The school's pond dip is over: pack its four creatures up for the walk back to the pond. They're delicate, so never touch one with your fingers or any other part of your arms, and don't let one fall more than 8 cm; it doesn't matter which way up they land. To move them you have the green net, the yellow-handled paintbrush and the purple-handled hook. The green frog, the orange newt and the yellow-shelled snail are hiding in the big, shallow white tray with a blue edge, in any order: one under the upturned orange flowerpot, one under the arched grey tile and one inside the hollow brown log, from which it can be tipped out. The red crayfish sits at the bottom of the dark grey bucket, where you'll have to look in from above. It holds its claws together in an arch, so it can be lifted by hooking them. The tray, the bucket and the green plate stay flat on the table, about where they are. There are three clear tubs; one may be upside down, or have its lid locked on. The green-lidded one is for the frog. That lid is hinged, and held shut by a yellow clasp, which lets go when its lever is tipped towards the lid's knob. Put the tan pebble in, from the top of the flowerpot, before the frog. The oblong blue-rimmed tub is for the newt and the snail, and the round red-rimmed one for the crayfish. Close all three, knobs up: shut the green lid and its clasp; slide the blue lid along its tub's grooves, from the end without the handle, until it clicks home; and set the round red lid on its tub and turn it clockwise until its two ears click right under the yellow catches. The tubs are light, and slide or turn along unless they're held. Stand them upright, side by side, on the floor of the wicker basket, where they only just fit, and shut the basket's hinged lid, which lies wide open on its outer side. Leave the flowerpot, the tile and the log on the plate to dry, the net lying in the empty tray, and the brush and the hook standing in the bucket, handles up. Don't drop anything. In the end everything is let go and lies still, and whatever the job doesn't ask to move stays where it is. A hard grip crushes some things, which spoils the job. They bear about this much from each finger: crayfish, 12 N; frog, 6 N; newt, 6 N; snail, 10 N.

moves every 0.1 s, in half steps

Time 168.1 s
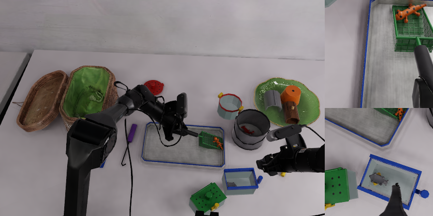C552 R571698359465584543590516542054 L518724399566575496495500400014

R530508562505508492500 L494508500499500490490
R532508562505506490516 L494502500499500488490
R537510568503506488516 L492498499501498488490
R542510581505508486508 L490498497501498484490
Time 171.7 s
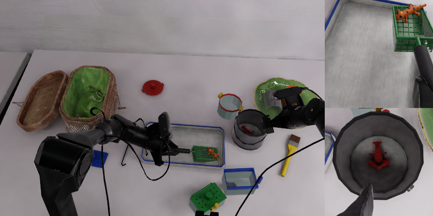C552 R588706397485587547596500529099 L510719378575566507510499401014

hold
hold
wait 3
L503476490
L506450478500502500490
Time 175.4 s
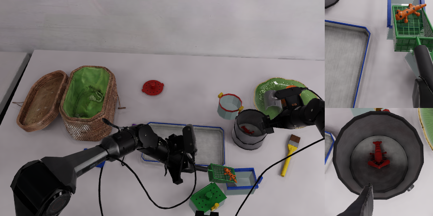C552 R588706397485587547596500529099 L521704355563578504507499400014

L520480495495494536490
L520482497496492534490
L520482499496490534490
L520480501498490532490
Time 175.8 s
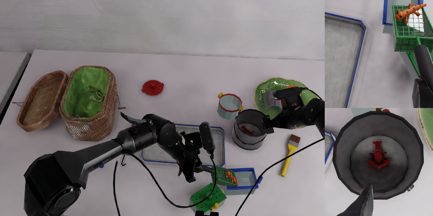C552 R588706397485587547596500529099 L525700353548588503511497401014

L518482501498490530490
L516482503498492528490
L516484503498492528490
L518484505498492528490
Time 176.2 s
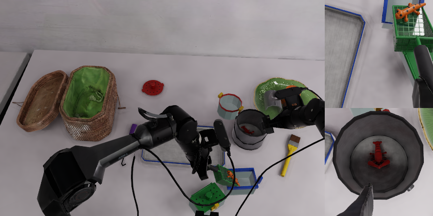C552 R588706397485587547596500529099 L529697353534594502516497401014

L510490505501494520490
L502496506503496512490
L499500508502498506490
L499500508
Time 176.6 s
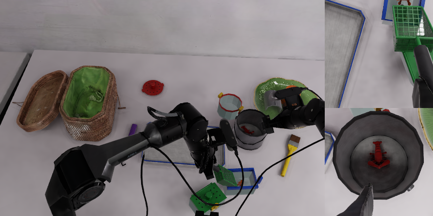C552 R588706397485587547596500529099 L530696352528596502518497402014

L501500510
L499500510
L499500508
L498502506
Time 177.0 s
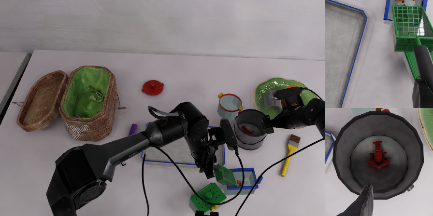C552 R588706397485587547596500529099 L530696353527596503518498402014

hold
hold
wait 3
R481506521498498500500 L488494505501504490490
R461512545 L478490508503506482490
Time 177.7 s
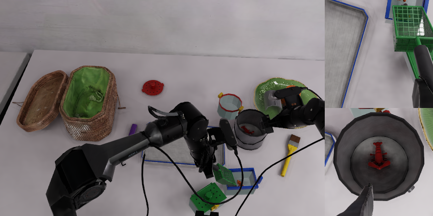C552 R587706399485587547595500530099 L529696354528596503517498402014

R446518562496498498500 L471486510506508474490
R443526568494498498500 L473484510510506471490
R445526572492498499500 L473486512514504473490
R449526568492500499500 L475488514516502475490
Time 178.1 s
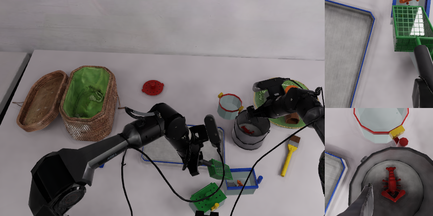C552 R578709410485588546595500531099 L523695356540591507514501401014

R448528564492500499500 L483496517523498482490
R446530562492500499500 L491504519527492488490
R446528562492500499500 L497508520530488492490
R446528562490498499500 L498512522532488492490
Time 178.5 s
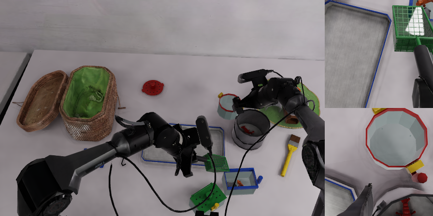C552 R569712421486589543595500531099 L520696359544588521518514403014

R446530562490498499500 L498512524531488490490
R448530560490498497500 L498512526531490488490
R466524536492500499500 L496516532535492484490
R483518515494500498500 L493520539541492479490
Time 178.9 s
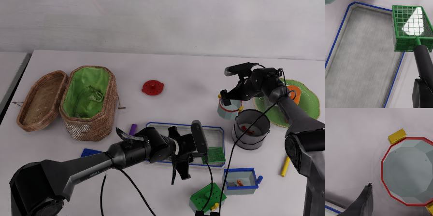C552 R561715429486590541595500532099 L518701364545581538525529408014

R496512500 L489528549538494471490
R500510500 L490532555536498465490
R500510500 L488536561524502468490
R500510500 L486538561512502473490
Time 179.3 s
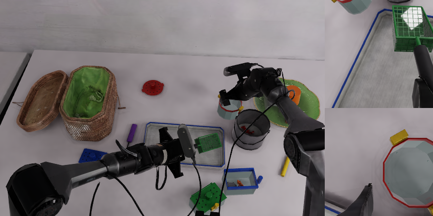C552 R561716430486590540595500532099 L515708373554566553532542415014

R500508498 L488544557505504480490
R502506498 L487544551492508472490
L491542543484514465490
L494536528473516462490
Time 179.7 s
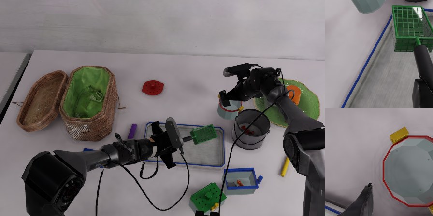C552 R561716429486591539595500532099 L511715384563559550535535413014

L498532522469518462490
L499526518465518464490
L501520518465520464490
L501528514468522466490
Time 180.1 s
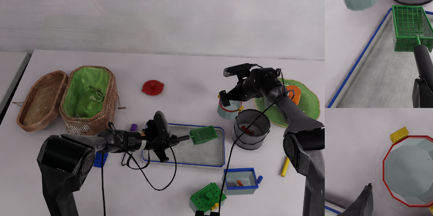C552 R561716429486591539595500532099 L510721389577554534533513406014

L501538510470522466490
L502552502482516469490
L504560496494508470490
L504548494502504476490
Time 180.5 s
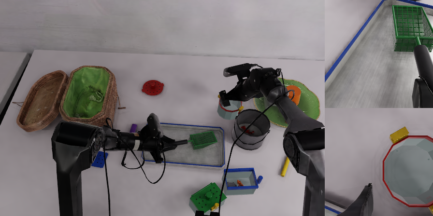C552 R561716429486591539595500532099 L509731391586546523527498404014

L506534494505502480490
L504512494503500486490
L501506492499500492490
L499502492498498496520
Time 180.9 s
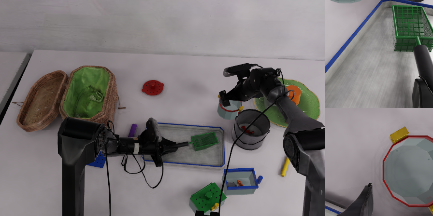C552 R561716429486591539595500532099 L510734391589540523526500403015

L499502492496498498520
L499502492496500498515
L501502492
L501500492
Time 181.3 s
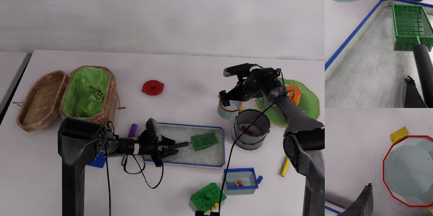C552 R561716429486591539595500532099 L510734391589540523526499403032

L502500494
L500500496
L477482492
L455462485
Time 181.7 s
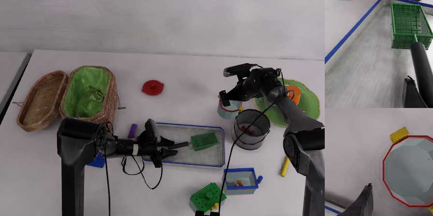C552 R561716429486591539595500532099 L508734390589540523526497404032

L453458485
L474440478498496504500
L492428468495490508500
L502432468493488511500
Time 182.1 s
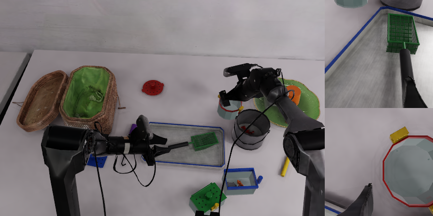C552 R561716429486591539595500532099 L503723386587541526531495405032

L515442461491480517500
L527448454489472521500
L522466466491478517500
L522474468493472517500
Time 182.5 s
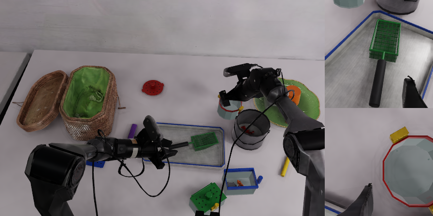C552 R561716429486591539595500532099 L507716379580551532541494409032

L525480462493468521500
L534482447489464521500
L536482443487460521500
L538486439481458517500
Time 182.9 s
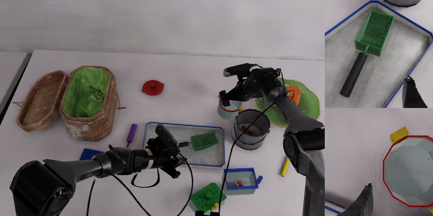C552 R561716429486591539595500532099 L514714369567562541556494417032

L538488439479458515500
L529484462485466509500
L528484464485468511500
L529488460483468515500
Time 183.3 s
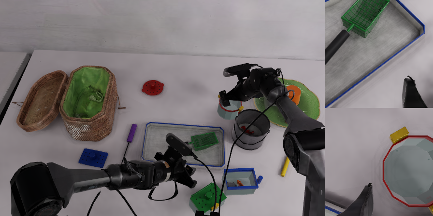C552 R561716429486591539595500532099 L520713360554571545571491430032

L531490454479466519500
L529496454475464522500
L525496456474462524500
L523496456474464524500
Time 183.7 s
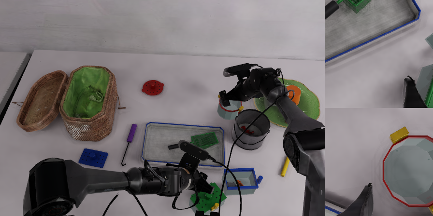C552 R561716429486591539595500532099 L525713352537582544584491446032

L521496458474464524500
L519496461473466522500
L510496471481476515500
L508494473483480513500
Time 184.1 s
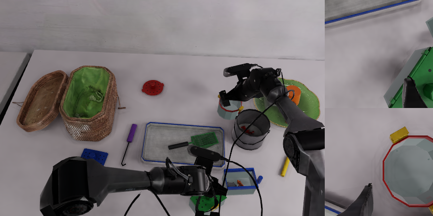C552 R561716429486591539595500532099 L529714347521591537592494462032

L508494475483482513500
L510492477483482513500
L505492482487488511500
L505492484489490511500
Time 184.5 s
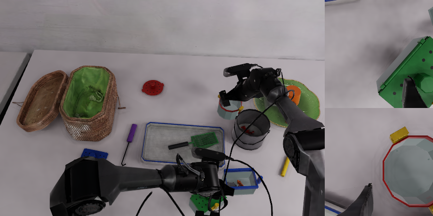C552 R561716429486591539595500532099 L531714344513595530596496471032

L507492483489490511500
L507492483489488511500
L507492481487488511500
L505492482489490509500
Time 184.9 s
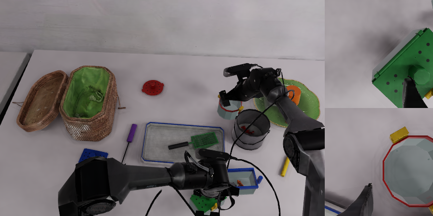C552 R561716429486591539595500532099 L532714342507597524597499477032

L501492488492494507500
L500492494
L500492498
L500492498
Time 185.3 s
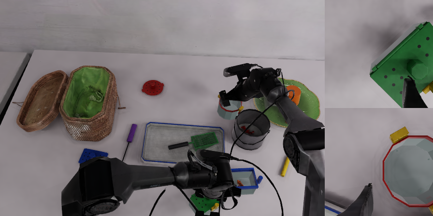C552 R561716429486591539595500532099 L533714341505598521598499479032

L498492500
L498492500
L498492498
L500494500
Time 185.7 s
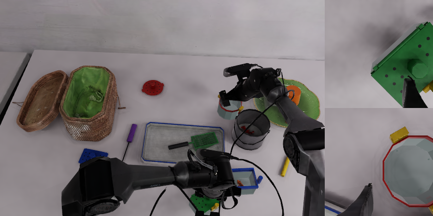C552 R561716429486591539595500532099 L532713341504598521598500479032

hold
hold
hold
hold
R497516510500502500500 L500522506
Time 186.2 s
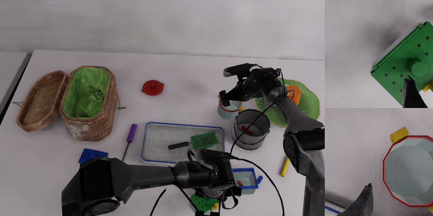C552 R561717429486591539595500532099 L533713340504598521598500479032

R495530518 L503538510
R495528518502504500500 L503538510
R496526522 L501542514
R494518522506502500500 L501538516
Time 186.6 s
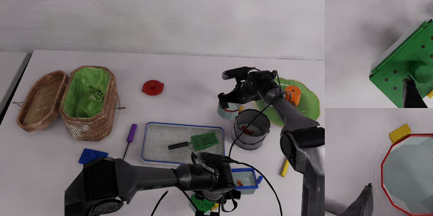C552 R561722431487592538595501530099 L533718340504598521598501479032

R492518523 L501538518
R491516521 L499528514
R491512521 L499518512
R493508519 L499512510
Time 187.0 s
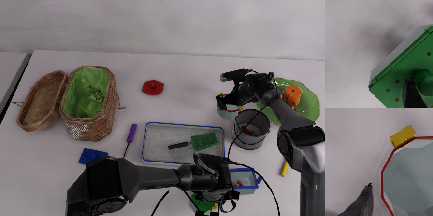C552 R561727433488592538595500530099 L533721342504598521598501479032

R493508519 L499510508
R493506517 L499512508
R493504517 L499510508
R493500517 L498508506
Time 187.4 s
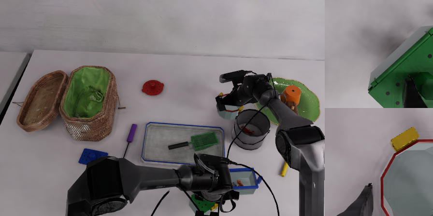C552 R561729434488592538595500530099 L533722342504598521598501479032

R495498514 L498506506502498500491
R495494512 L498504504502498500491
R495492510 L498504504502500500495
R495492510
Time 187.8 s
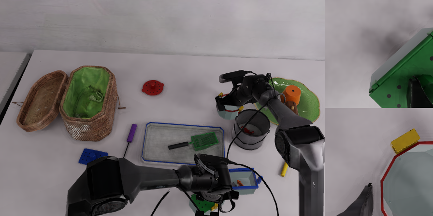C552 R561729434488592538595500530099 L533723342504597522598501479024

R495492510
R497494508
R498496504502500500490 L500500500500500500477
R498498502502500500490 L500500500500500500477
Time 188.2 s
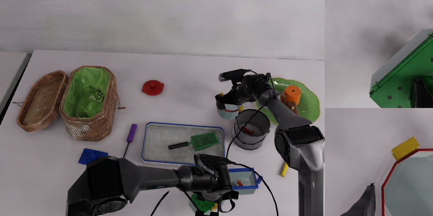C552 R560728435488591540595500530092 L533723343504597522598501479018

R500500500500500500494 L500500500500500500484
L500500500500500500483
L500500500500500500483
hold
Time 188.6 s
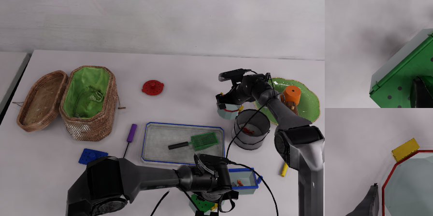C552 R560728435488591540595500530089 L533723343504597522598501479018

R500500498500500500460
R500500498500500500460
R500500498500500500460
R500500498500500500460
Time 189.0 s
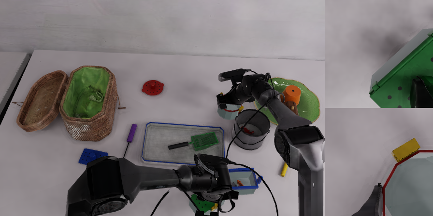C552 R560728435488591540595500530083 L533723343504597522598501479018

R500500498500500500460
hold
hold
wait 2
R500468498 L498466500
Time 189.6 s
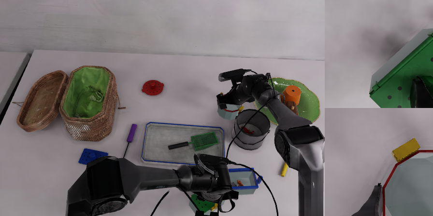C552 R560728435488591540595500530083 L533723343504597522598501479018

R502436496 L496432502502500498490
R502400496502500502490 L483396513507506491490
R500370500506500502490 L469366522515510483490
R500346500514500503490 L454356535521514479490
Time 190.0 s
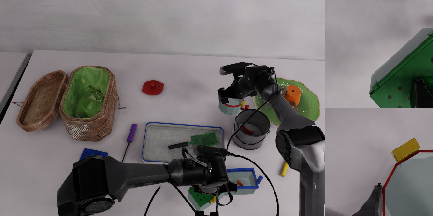C552 R560717435487591539595500531083 L530709345509596526597497476018

R498336496518500505490 L445360544523516480490
R486364473514496503490 L435392547519514489490
R473394456510494501490 L433420549516514493490
R462418440506492502490 L431440547514514497490
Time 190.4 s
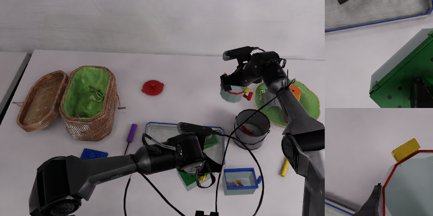C552 R557698431485588545595499533083 L520694352517593534595494469018

R471448456504494500490 L456458531510510497490
R469464452502492500490 L456466533508510497490
R464472444500490500490 L450472538506510498490
R455474433500490500490 L439472546508512499490
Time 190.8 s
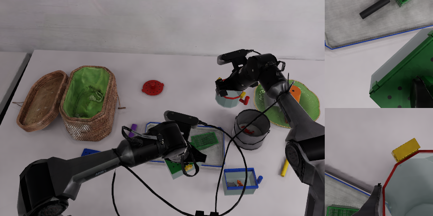C552 R551695422484589542593499537083 L511691359516592536594497465018

R463472452504492502490 L456474535508510497490
R463472452504492502490 L458478535506510498490
R460476449504490502490 L455480539506510498490
R456478437502490500490 L445482546506512500490
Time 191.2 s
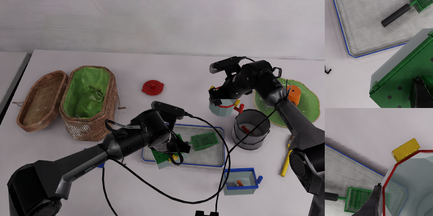C552 R545694412482590540591500543083 L501690366515592536592500461018

R463478452504492500490 L458482535506510498490
R460482451502492502490 L458480537508510497490
R458484447502492502490 L455480541508510497490
R454488437502490502490 L445480548508512499490
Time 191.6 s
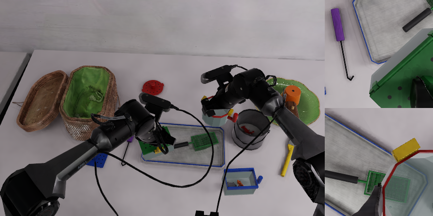C552 R538694402481591537588500547083 L492690373514592536591503458018

R463484452504492502490 L460480537508510497490
R463488452504492502490 L460480537508510499490
R460492449504492502490 L455480543508510499490
R454498439502490502490 L445480550508512499490
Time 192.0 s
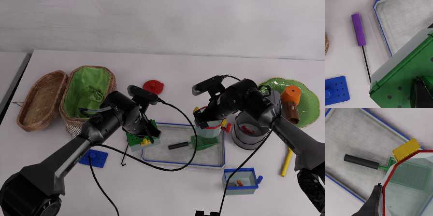C552 R531696392479592534585500552083 L482690379513592536589506454018

R461494455504492504490 L461480541510510497490
R463498454504492504490 L463478543510510499490
R460502451504492504490 L459478549510510499490
R456508443504490502490 L450478558510512501490
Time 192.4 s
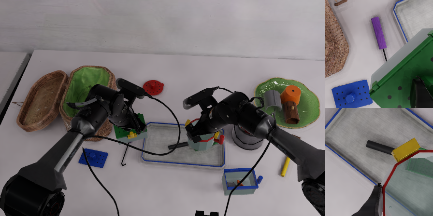C552 R525699382478592532582500557083 L473690385512592537586509450018

R463502456504492504490 L463478547510510499490
R463504456504492504490 L463478549510510499490
R459510453504492504490 L458478553510510499490
R454516445504490504490 L448476560512510501490
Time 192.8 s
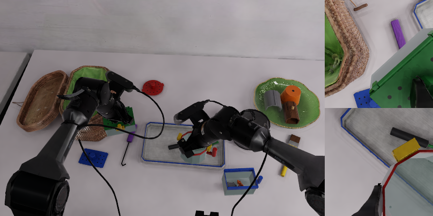C552 R519703373477592531579500561083 L464690392511592537584511446018

R461510459504492504490 L461478547510508501490
R463510458504494506490 L459476547512510501490
R459514455504492506490 L455476551512510501490
R454520447504490506490 L446476558512512501490
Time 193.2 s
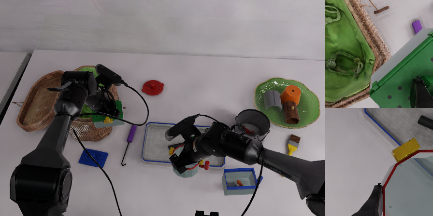C552 R513708364475592530576500565083 L455690399510592538581515443018

R461512459504492504490 L459476547510508501490
R461512459504494504490 L459476547510510501490
R459518455504492504490 L455478549510512501490
R452528445502490504490 L448478556512514503490
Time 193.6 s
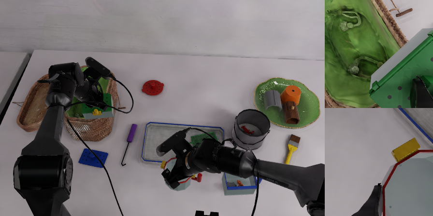C552 R507712355473592529573500569083 L446690406510591540578518440018

R461522459502492502490 L459478543510512501490
R461528461502494502490 L457478545512514501490
R461532459502494502490 L455476547514518501490
R461536457500492502490 L453476549516520503490
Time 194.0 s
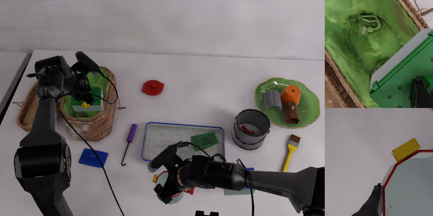C552 R502717347471591528570500572083 L436690413511590542573522435018

R465532462500494502490 L459476543514518503490
R477532480 L480478527510512501490
R485530491 L497476516508508497490
R490530499 L509476507508504497490
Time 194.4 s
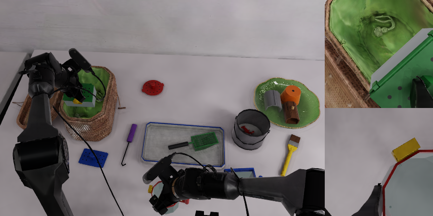C552 R499723343470591528568500573083 L431691417512589544568525431018

R490524501 L511476507508502495490
R492520503 L513476507508502495490
R492516503 L511476507508502497490
R492516503 L508478505506502498490
